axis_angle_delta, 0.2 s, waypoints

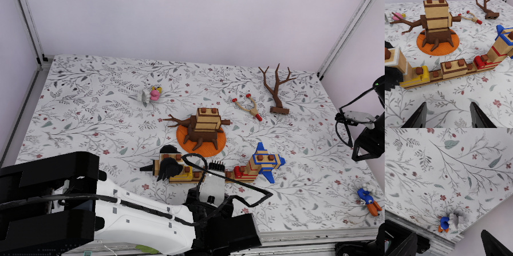R 256 -413 143, -2 -2 -100, 63 -78 0, 81. L 154 45 103, 81 -26 -53, -26 -96 6, 53. Camera -122 206 699, 62 -18 -77, -10 -98 15

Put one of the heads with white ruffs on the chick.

right position: -1.9 -2.8 -2.0; rotation: 0.07 -0.19 -0.98 7.2; gripper: 8.2
left position: 0.0 0.0 0.0; gripper: 5.3
